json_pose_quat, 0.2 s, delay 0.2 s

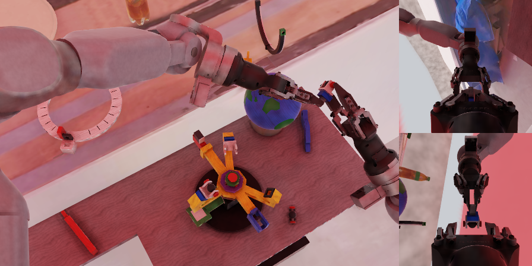R 592 -139 191, 53 70 48, -48 -21 85, 58. L 561 -119 181, -6 -96 -29, 48 22 -85, 11. Camera 99 29 882, 45 8 -89, 18 -98 0
{"right": {"position": [0.592, -0.139, 0.191], "rotation": [0.375, 0.097, 0.502, 0.773], "gripper": 0.058}, "left": {"position": [0.561, -0.119, 0.181], "rotation": [0.124, 0.214, 0.772, -0.585], "gripper": 0.011}}

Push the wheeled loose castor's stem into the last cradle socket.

{"right": {"position": [0.597, -0.134, 0.195], "rotation": [0.374, 0.097, 0.503, 0.773], "gripper": 0.017}, "left": {"gripper": 0.000}}
